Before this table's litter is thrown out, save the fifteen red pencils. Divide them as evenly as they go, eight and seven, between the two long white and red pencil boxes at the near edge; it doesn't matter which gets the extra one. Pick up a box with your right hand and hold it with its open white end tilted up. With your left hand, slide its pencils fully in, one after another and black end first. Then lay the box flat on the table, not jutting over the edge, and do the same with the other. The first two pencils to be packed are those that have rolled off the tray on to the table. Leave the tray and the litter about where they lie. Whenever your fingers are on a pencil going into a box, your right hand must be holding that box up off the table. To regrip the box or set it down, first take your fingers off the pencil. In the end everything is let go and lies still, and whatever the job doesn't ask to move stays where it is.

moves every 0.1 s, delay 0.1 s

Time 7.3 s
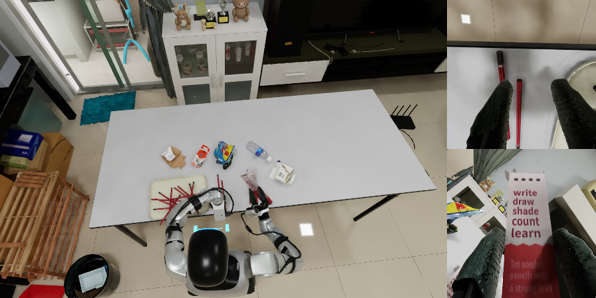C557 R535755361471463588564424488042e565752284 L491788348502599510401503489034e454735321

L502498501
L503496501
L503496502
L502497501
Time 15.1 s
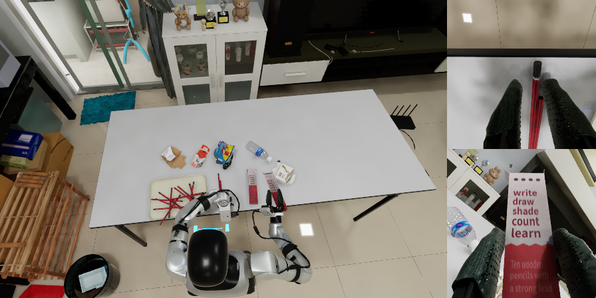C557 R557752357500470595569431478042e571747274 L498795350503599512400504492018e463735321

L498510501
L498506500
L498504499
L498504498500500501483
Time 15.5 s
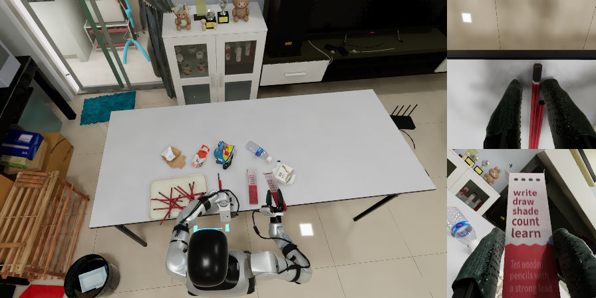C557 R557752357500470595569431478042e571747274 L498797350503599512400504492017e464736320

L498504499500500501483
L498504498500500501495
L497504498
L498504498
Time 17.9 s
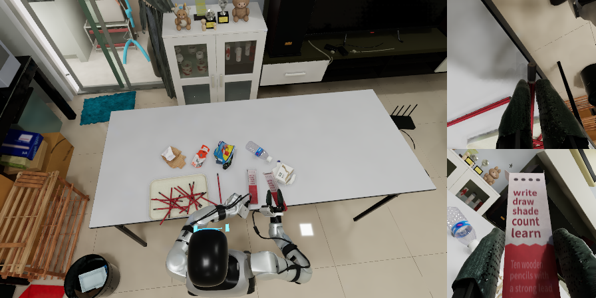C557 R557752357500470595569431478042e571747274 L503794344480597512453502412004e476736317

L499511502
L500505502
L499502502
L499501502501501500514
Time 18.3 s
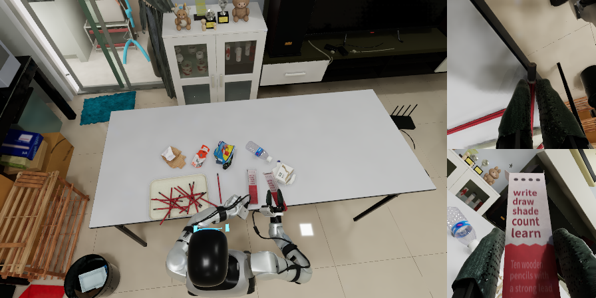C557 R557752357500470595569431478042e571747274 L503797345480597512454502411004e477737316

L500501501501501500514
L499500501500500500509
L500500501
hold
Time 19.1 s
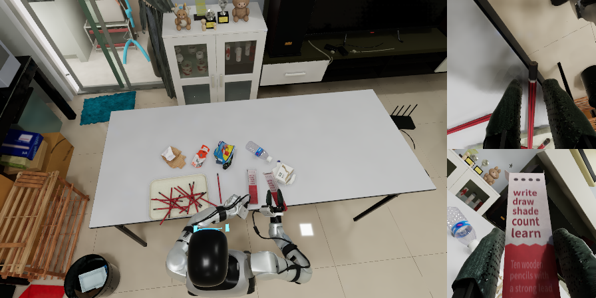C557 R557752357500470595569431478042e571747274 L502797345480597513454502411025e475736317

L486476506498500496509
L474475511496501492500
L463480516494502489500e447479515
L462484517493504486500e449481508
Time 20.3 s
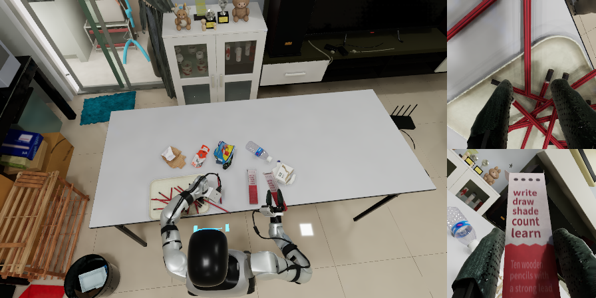C557 R557752357500470595569431478042e571747274 L475786357501600501454502411034e449728321

L502497501
L502497501
L501497501
L501498501
L501498501
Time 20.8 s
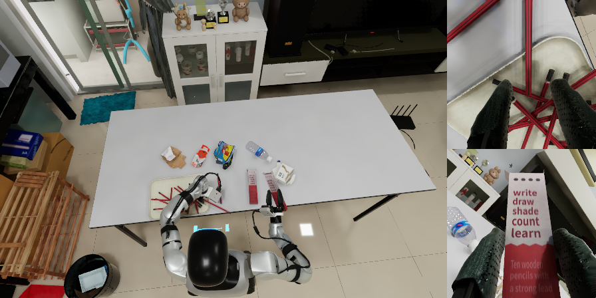C557 R557752357500470595569431478042e571747274 L476785357503600502454503411034e449728321

hold
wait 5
L498508502500499499483
L496515504501498498483
L497522504501498499491
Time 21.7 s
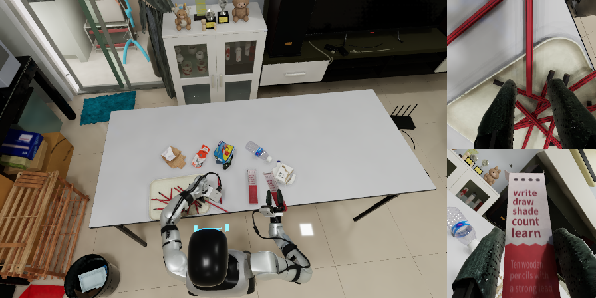C557 R557752357500470595569431478042e571747274 L476786357503600501454503411022e449729321

L499524504
L498521503
L494517503
L494513501
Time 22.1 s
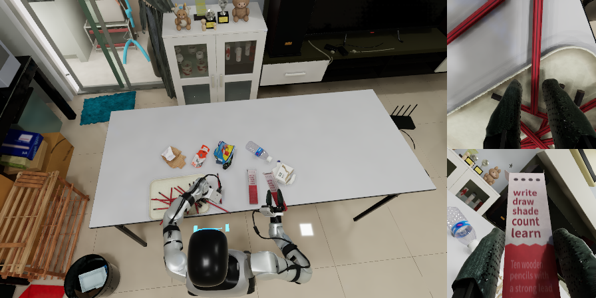C557 R557752357500470595569431478042e571747274 L476793358505600502456504410018e451733321

L495510501
L496507500
L496505500
L496505499500500501483
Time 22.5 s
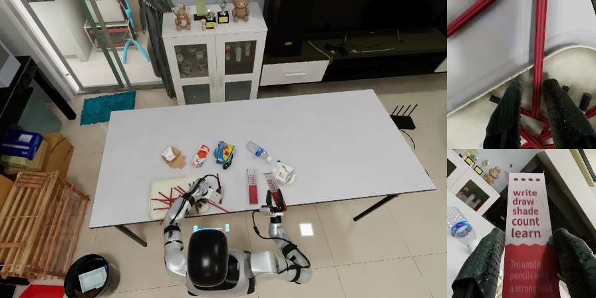C557 R557752357500470595569431478042e571747274 L476795359505600502456505410018e452734321

L497505499500500501483
L497504499499500502494
L496504499499500502495
L496504499500500502495
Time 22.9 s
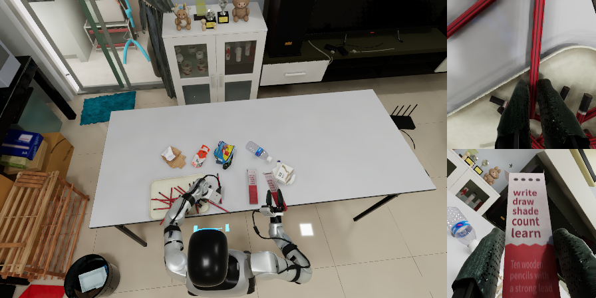C557 R557752357500470595569431478042e571747274 L476795359505600502456504410006e452734321

L497504498
L496496499500500501506
L496488499
L497469503505503500500
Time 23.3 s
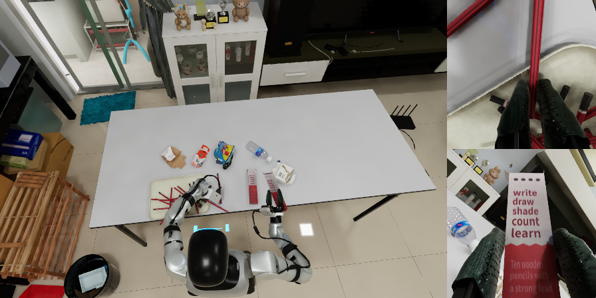C557 R557752357500470595569431478042e571747274 L475794359505600503456505411006e451733321

L501451508511506498500
R491500499500498499490 L503438516522513495500
R482501499501497498490 L505433521530518493500
R469501499502495497490 L504429526535521492500
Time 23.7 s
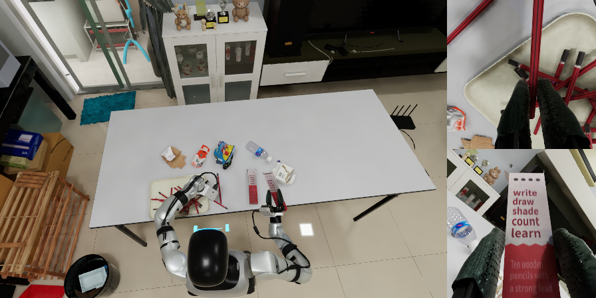C557 R555752357499470595569431479042e570748275 L471776365508597525448525418006e440724318

R461502498502494497490 L506427527537522492500
R457502498503494497490 L507425527538523492500
R456502497503493496490 L506424527538523492500
R455502497503493496490 L505423527538523492500
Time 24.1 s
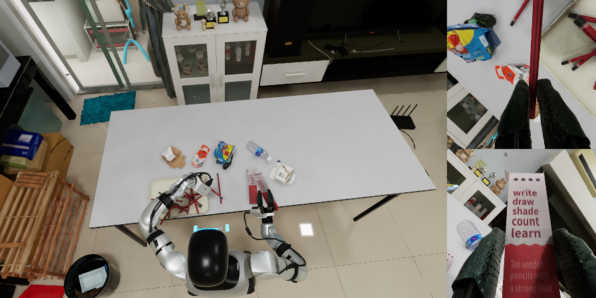C557 R541752357492467594568429481042e567751276 L471752375526576559434559453006e431717312

R455502497502493496490 L504422527538522492500
R455502497502493496490 L501428525535519493500
R455502497503493496490 L499434522532517494500
R454502496503493496490 L498449516524512495500
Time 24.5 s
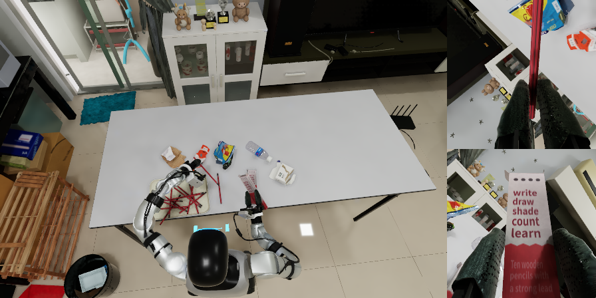C557 R527753357484464592566427483042e562756280 L471729385547544576433574498006e428714310

R454503496502493496490 L498462511517509496500
R459504496502493496490 L500477505509505497500
R461504497501493496490 L500486502505502497500
R470503497501495497490e485508503 L501490500502501498500
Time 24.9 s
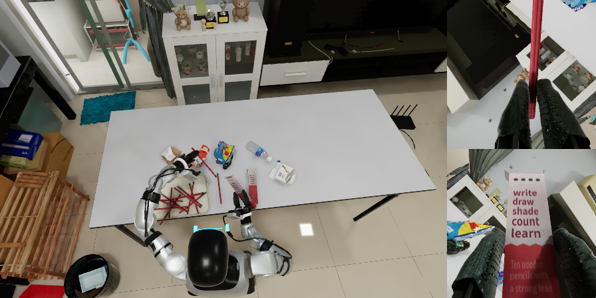C557 R515753356477463590565426485042e557759283 L470722388553534578435575513006e429712310

R477503497501496498490e487507501 L502490500502501498500
R486501497501497498490 L502492500
R492499498 L501492500
R494498498 L502493500
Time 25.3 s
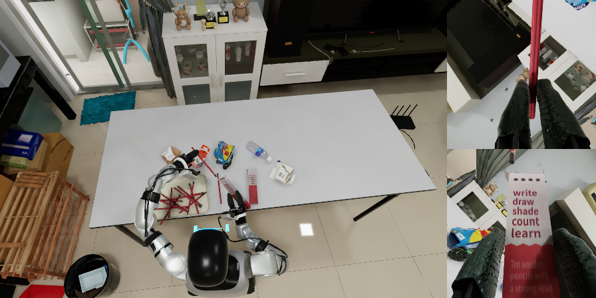C557 R509754356473463589563424487042e553761283 L470721388554532578435575514006e430712311

R495498498 L501495500
R495498498 L501497500
R495498499
R496499499
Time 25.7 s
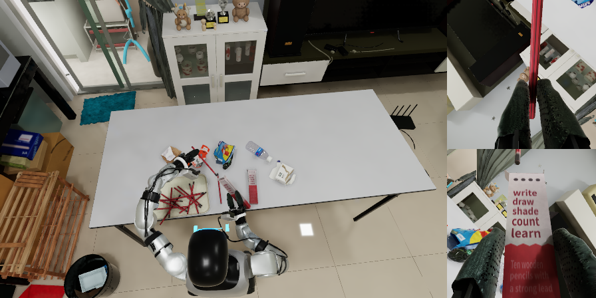C557 R509754356473463589563424487042e553761283 L471720388554531578436575515006e430712311

R497500499
hold
hold
hold
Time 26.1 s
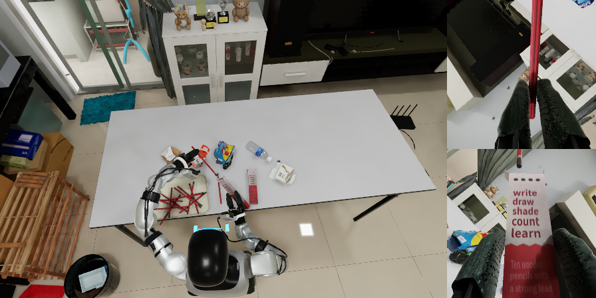C557 R508754355472462588564424488042e553761284 L471720388555531578436575515006e430712311

hold
L503501498499500499500
L507503497498500498500
L508505496
L507508495
L507510493
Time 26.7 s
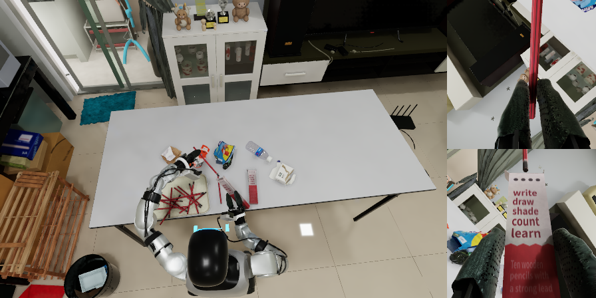C557 R508754355472462588564424488042e553761284 L473721387555531577438577514006e429713310

L509512492
L513515489
L517518487
L520522484
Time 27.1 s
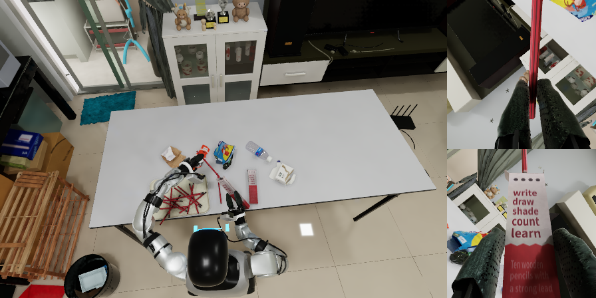C557 R508754355472462588564424488042e553761284 L477725384555531577438577513006e427715309

L521525482
L520526482
L520527482
L520528481
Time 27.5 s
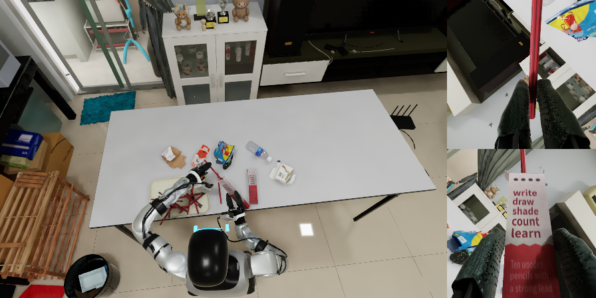C557 R508754355472462588564424488042e553761284 L484733377556531577439578513006e426719309

L522527480
L516520485
L511513490
L504507495502499501529
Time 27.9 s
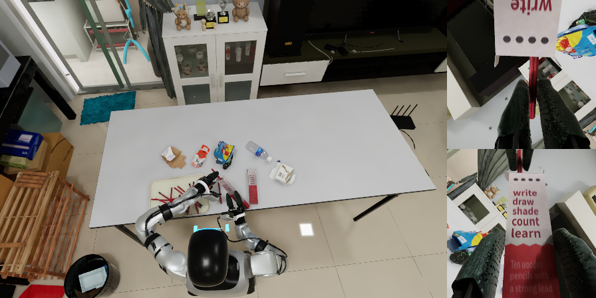C557 R508754355472462588564424488042e553761284 L492742371556531577438578513006e427724310

L501504497501499501529
L499503499501499502518
L499503499
L499503499
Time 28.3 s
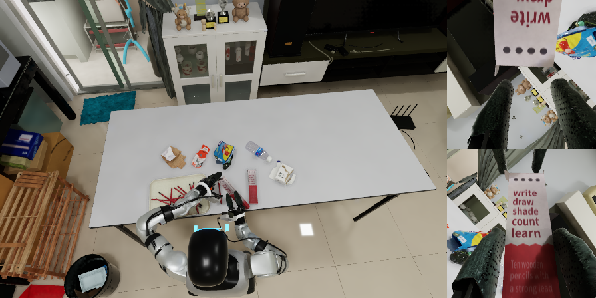C557 R508754355472462588564424488042e553761284 L492742371555531578438578513034e427725310

L499502499
L499502500
L491499495499500501500
L482495491498500502500
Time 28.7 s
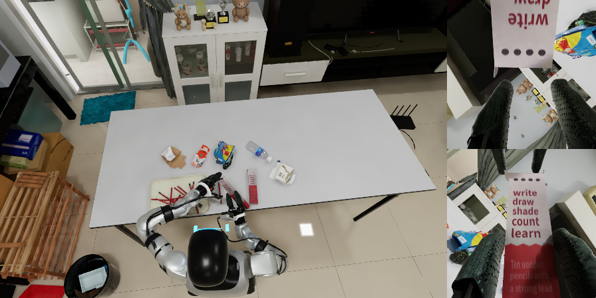C557 R508754355472462588564424488042e554761283 L491743370554531578437576513034e426724309

R513499500499502501490 L476516486489501514500
R525499501498504502490 L477537484481503524500
R544497502497507504490 L487559485476503532500
R554495503497508506490 L494573488473501535500
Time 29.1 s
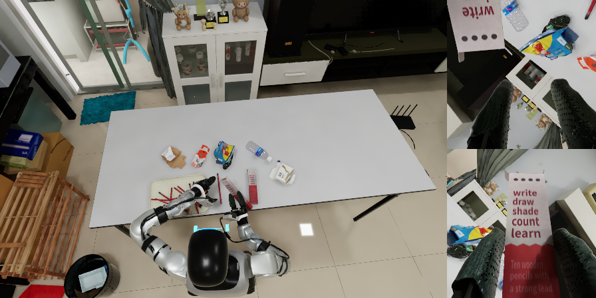C557 R513754355474464590563424487042e556759282 L484749366547551572424564505034e425721308

R560494503498509506490 L508575490474500535500e542512534
R560493503498509507490 L514573492475498534500e556517534
R561493503498510507490 L518563494479498529500
R563494504497510506490 L514555497482496526500
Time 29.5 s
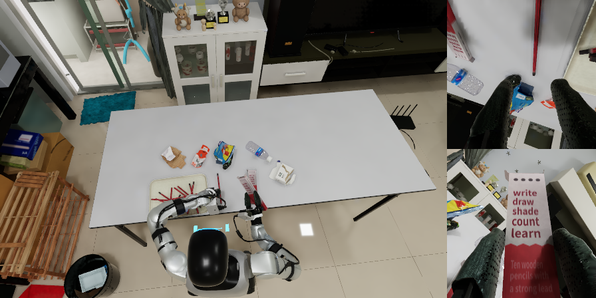C557 R532754356485467593566426484042e564754277 L490774361522584549404528494034e440725318

R559495504498510505490 L507540500487496520500
R554496504498509505490e509489491 L502529501491496514500
R541497503498507504490 L495515502495497508500
R532496502499505502490 L495507501497498504500
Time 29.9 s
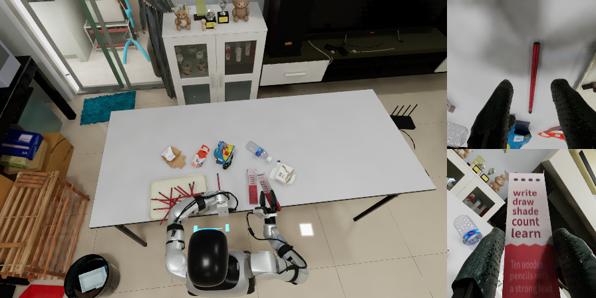C557 R552753357498470595569430480042e568750274 L495788360501593536401505490034e457729322

R519496501499503500490 L496502501
R512498501 L498501499
R507499501 L498501499
R506498501
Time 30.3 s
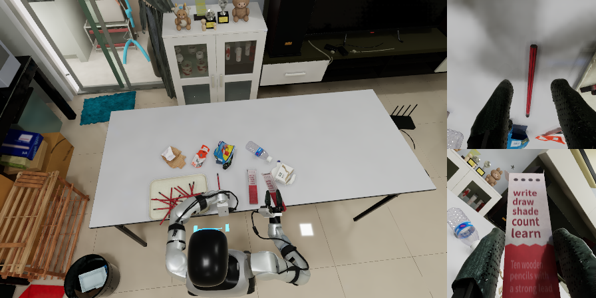C557 R555753357499471596569431479042e569748273 L495788360500594535401504489034e459729322

R506498501
R506498501
R505499500
R503500500
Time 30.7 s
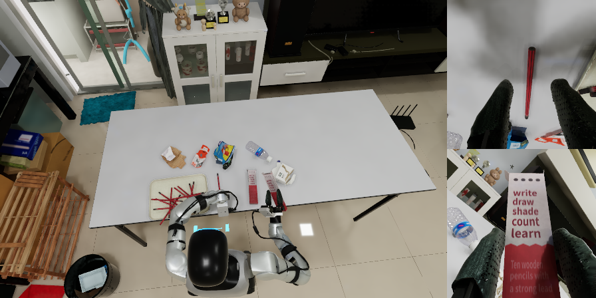C557 R556752357500470595569431479042e569748273 L494788359500594534401504489034e459729322

hold
hold
hold
L500506503501500500483
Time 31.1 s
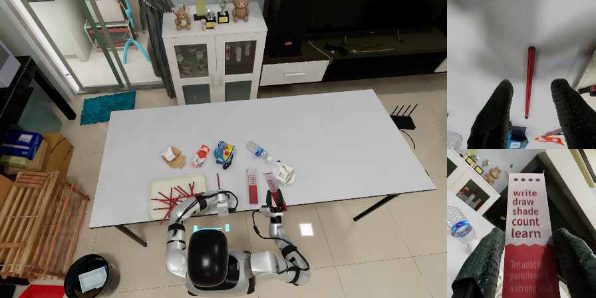C557 R557752357500471596568430479042e569748273 L494788360500594534401504489034e459729322

L500513506502500500483
L500519509502500500491
L500521511
L499519510
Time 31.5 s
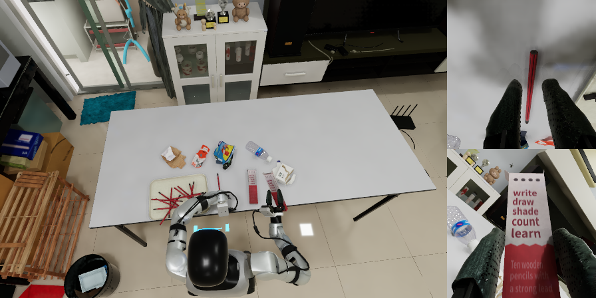C557 R557752357500471596568430479042e569748273 L495793361500594535401504489018e461731322

L497515507
L496511504
L497509501
L499506500
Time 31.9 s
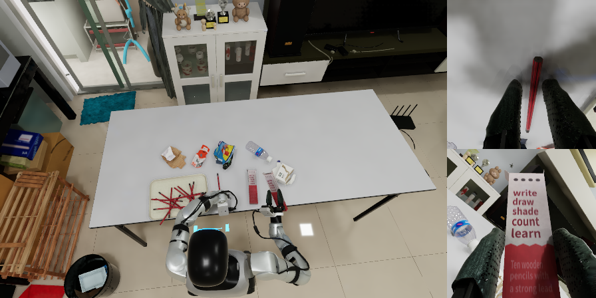C557 R557752357500471596568430479042e569748273 L495797364500593536401504489018e464734321

L499505499
L498506498500501501483
L498506498500501501483
L498506497500501501495
